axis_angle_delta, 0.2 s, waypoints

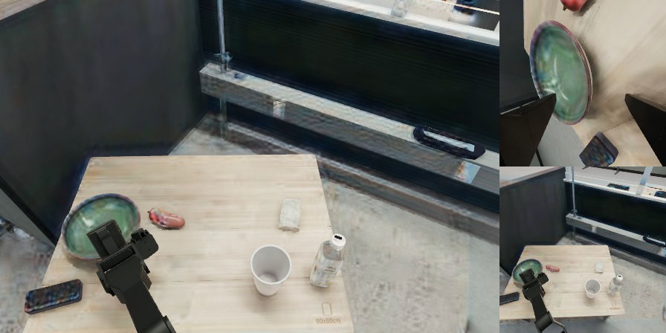R 482 332 63, 56 38 -73, -60 -42 -68, 86. Camera 99 37 841, 65 -6 -76, -7 -100 3

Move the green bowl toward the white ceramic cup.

position: 0.1 0.1 0.0; rotation: 1.00 0.07 -0.01 0.3; gripper: 8.6
